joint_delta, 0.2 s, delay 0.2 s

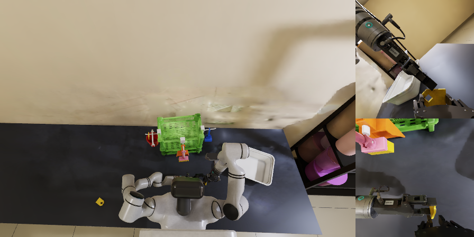R joints 117 65 128 -115 35 -23 136, 208 -165 142, -12 22 -97, 12 -96 -23, 22. L joints -30 -109 158 68 3 30 8, 222 -144 109, 9 -97 -22, -75 8 -66, 52. Camera -126 14 1422, 54 2 -84, 3 -100 -1

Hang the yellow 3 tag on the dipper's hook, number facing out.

R475514521502509525493499 L500500500500500500500459
